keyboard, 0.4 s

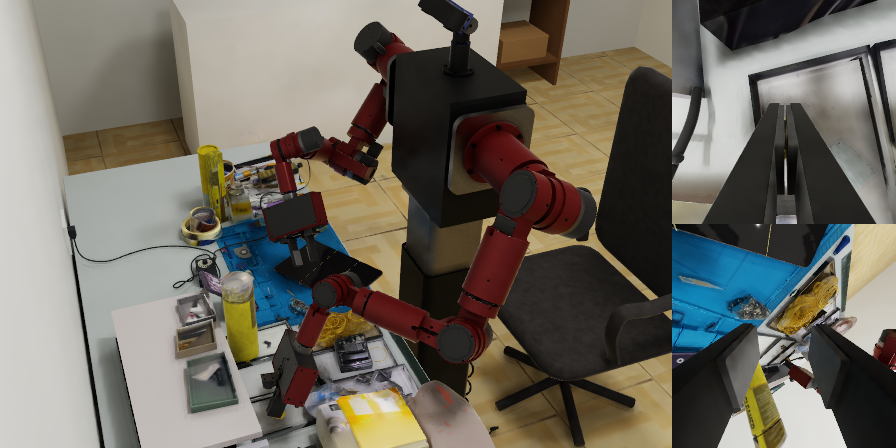R -74 1157 1545, 24 71 -66, 83 -50 -23, 37. L -124 1234 1133, -38 88 -27, -22 19 96, 1. Camera 1276, 0 56 83, 100 0 0

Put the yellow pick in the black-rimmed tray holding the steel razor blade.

R> x1 L> r1 x1
